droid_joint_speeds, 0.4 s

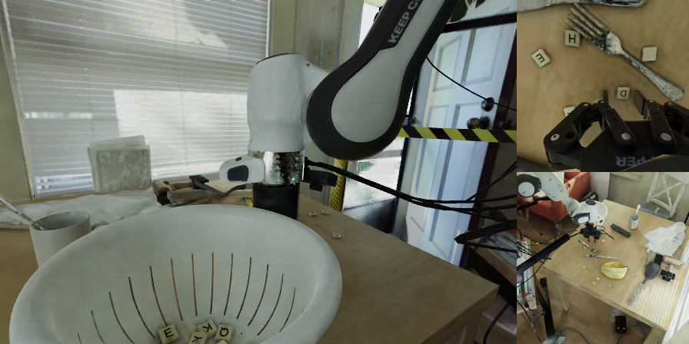R joints 8 30 -1 -123 0 151 -55, 556 71 21, -2 0 -100, -89 46 2, 44. Camera 498 451 291, 23 -95 -23, -97 -24 2

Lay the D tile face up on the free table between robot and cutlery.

[0.00, 0.02, 0.00, -0.01, 0.00, 0.02, 0.00, 0.50]
